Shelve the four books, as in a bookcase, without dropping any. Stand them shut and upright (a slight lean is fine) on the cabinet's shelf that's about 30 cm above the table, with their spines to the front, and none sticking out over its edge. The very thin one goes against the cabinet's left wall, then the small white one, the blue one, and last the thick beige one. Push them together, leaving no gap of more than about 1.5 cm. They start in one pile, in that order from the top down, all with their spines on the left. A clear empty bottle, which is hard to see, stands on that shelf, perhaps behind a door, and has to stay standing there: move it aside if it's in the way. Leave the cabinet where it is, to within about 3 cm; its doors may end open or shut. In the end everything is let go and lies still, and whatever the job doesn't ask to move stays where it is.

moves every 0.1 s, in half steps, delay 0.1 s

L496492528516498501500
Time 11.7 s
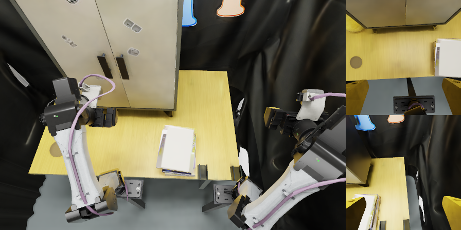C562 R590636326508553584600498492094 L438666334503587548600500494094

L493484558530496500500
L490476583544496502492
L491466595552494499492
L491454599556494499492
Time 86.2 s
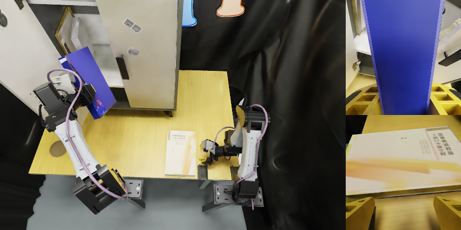C562 R541776336417555511513501599073 L420671368515545588591460505033

L489472517517502511490
L489476513513500511490
L490482509511500509490
L492488506506498506490
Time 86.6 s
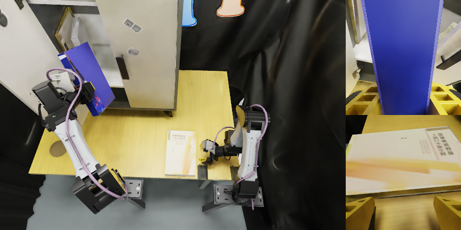C562 R541776336417555511513501599073 L419668369515540590593463501033

L494494502
L496498500
hold
L498504498
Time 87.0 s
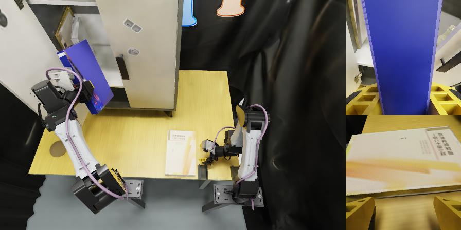C562 R541776336417555511513501599073 L419667370514538591594465500033

hold
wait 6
R501502510496496500487 L491484523508494504490
R501504522492494502487 L482466545516488507490
R504504530490492503492 L476450565525486513490
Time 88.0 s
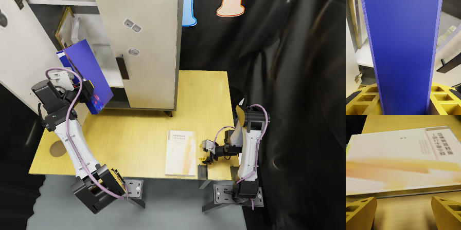C562 R541777338417555510513501599064 L418666371513538592594465501033

R503502524484490505489 L468438580533482514490
R503500514478488507489 L463428584539478516490
R500500506478488507494 L460422574541476518490
R499498516480488509489 L462418578545476520490
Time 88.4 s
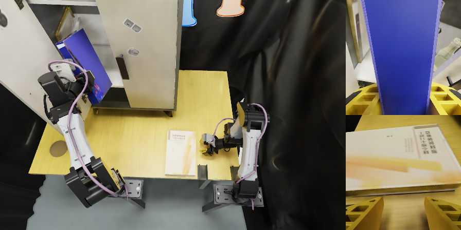C562 R543778347417555506509504600050 L417664382508530595595468502033

R500496528482488509489 L465416584547474521490
R499494522486490509494 L470426570541476518490
R500490530489492511489 L474432574543476516490
R502492532487490511489 L474432576547474515490
